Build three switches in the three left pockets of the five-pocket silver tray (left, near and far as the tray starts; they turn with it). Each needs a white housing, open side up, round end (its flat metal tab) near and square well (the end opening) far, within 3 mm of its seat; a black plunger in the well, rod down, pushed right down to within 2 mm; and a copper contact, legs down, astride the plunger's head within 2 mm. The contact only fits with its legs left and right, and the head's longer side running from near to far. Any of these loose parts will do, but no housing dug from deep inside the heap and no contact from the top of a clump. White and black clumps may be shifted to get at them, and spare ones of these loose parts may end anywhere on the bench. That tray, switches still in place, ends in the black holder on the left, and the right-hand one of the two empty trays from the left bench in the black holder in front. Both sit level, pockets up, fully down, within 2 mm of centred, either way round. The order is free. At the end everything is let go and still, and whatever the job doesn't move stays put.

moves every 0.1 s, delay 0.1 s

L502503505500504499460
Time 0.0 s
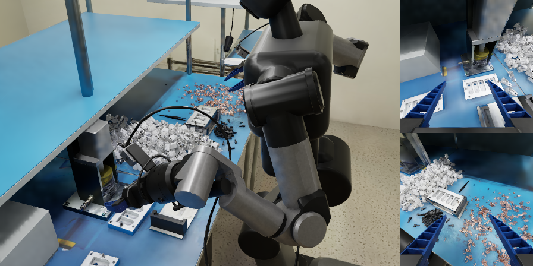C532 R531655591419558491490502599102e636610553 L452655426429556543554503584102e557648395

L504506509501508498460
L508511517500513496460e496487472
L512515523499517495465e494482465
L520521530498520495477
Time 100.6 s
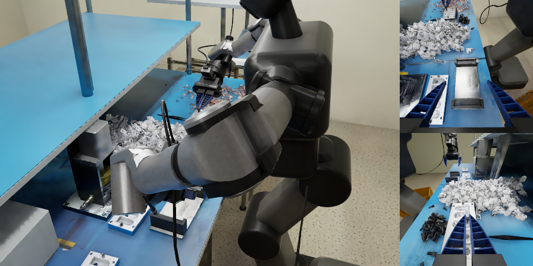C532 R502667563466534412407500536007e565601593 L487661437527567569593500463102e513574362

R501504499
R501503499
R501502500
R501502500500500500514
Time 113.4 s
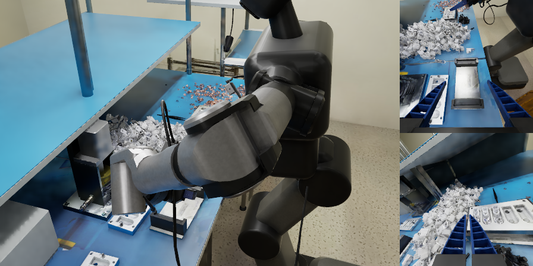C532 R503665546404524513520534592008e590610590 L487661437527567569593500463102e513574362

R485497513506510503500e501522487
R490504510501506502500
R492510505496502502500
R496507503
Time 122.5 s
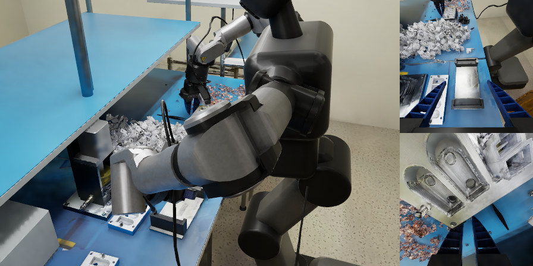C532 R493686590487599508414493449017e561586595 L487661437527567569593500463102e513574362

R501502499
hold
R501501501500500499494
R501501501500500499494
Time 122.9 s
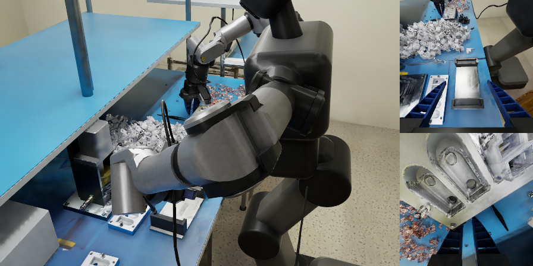C532 R493686589487599507415493448016e561586595 L487661437527567569593500463102e513574362

R501501500500500500492
R501501499500500500493
R501501499500500500495
R501500499500500500495
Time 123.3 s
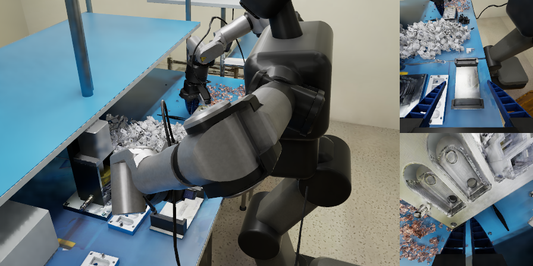C532 R493687590488599507415493448008e561586595 L487661437527567569593500463102e513574362

R501500499500500500495
R501501499500500500504
hold
hold
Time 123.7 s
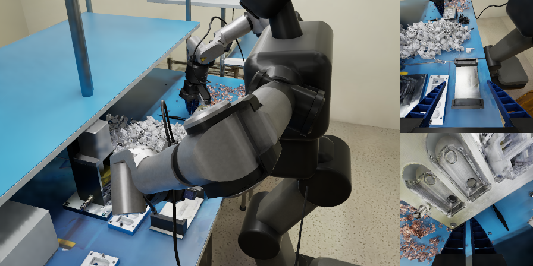C532 R493687590487599507415493448008e561586595 L487661437527567569593500463102e513574362

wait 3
R502498499
R503496499
R502493500
R501490500
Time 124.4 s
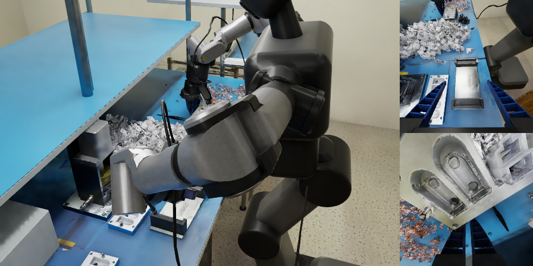C532 R494686589488599507415493448008e562586595 L487661437527567569593500463102e513574362

R501487499
R501485499
R495487498496503506500
R490489497491507511500
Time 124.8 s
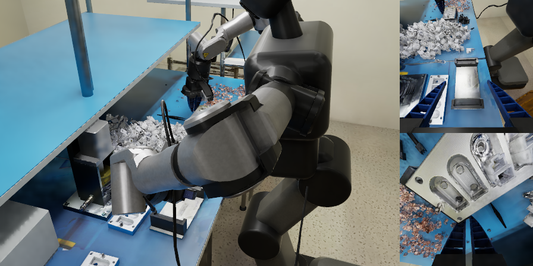C532 R495682588486599506414491449008e564583596 L487661437527567569593500463102e513574362

R492489496488511515500
R491488494485513518500
R495489492483515519500
R497489492483516519500
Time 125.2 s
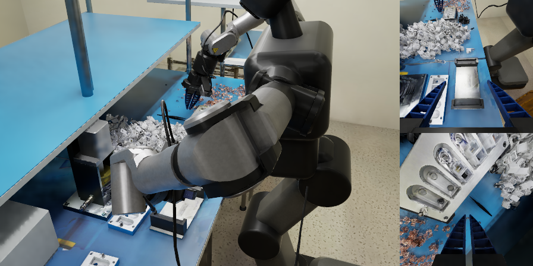C532 R490677584462592490413461468008e574578597 L487661437527567569593500463102e513574362

R501490490482516517500
R503491489482516517500
R505492489482516516500
R507493487482516516500
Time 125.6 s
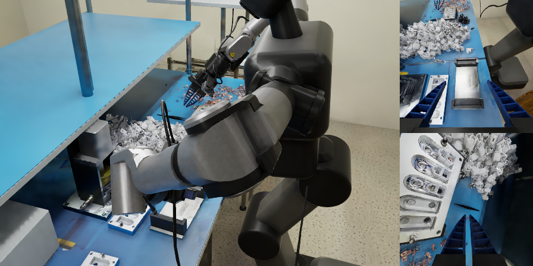C532 R488671579435573479425434503008e583573596 L487661437527567569593500463102e513574362

R507492486481518516500
R509493486480518515500
R510493483480518514500
R510494483480519514500
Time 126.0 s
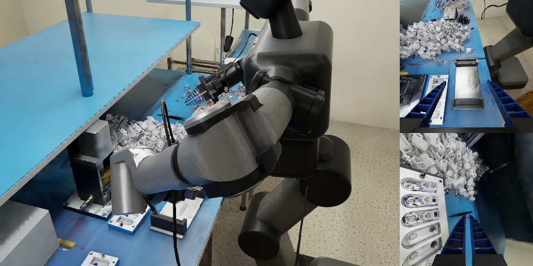C532 R489666574414548482450424541008e587577596 L487661437527567569593500463102e513574362

R511495481479520514500e513538498
R512496481478521513500e516545495
R512497483478522513500
R512499482479522513500
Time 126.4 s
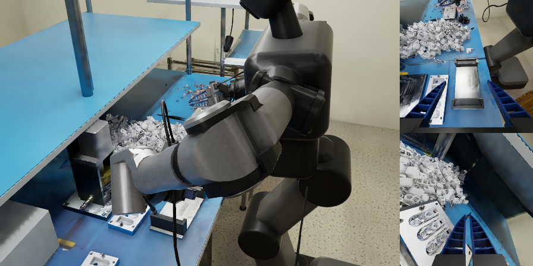C532 R493663567403524500483434573008e592592594 L487661437527567569593500463102e513574362

R512503481479522511500
R512504481480522510500
R511505484483520508500
R509505486485517506500
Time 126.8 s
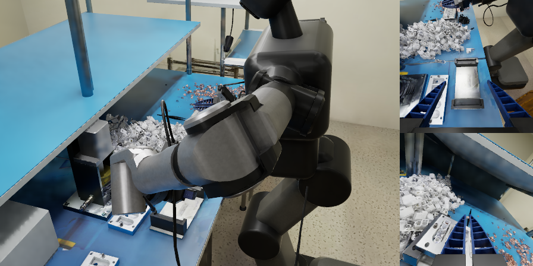C532 R498663561404512526519458589008e597615586 L487661437527567569593500463102e513574362

R507505490489512504500
R505504493493509503500e510522477
R500507498499505501500e506515484
R495511502503502499500
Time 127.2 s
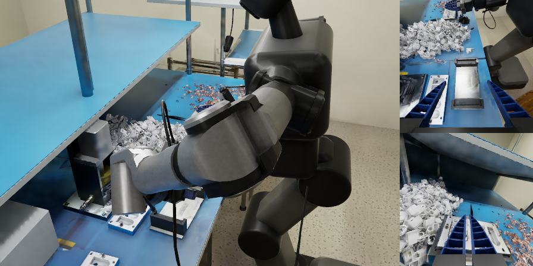C532 R501665556409511540536472589008e599627576 L487661437527567569593500463102e513574362

R495507503503500499500
R496501501
R498500501
R498500501
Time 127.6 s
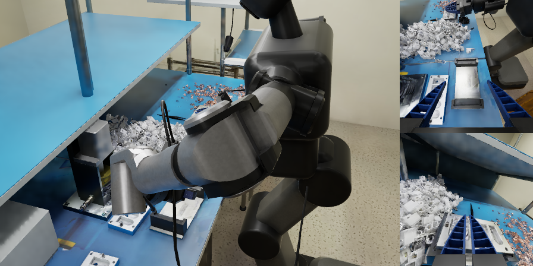C532 R500667557410511541536469588008e599629574 L487661437527567569593500463102e513574362

R498499501
R498499501
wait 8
R501502501
R501503501
R500503500
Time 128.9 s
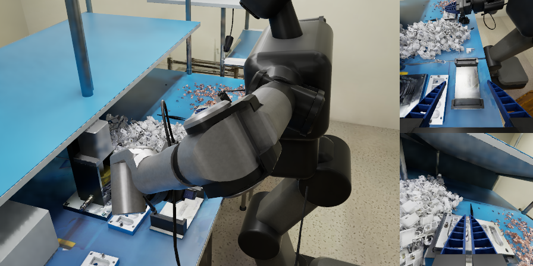C532 R499667557410511541536469588008e599629574 L487661437527567569593500463102e513574362

R500503499
R500502499
R500502499
hold
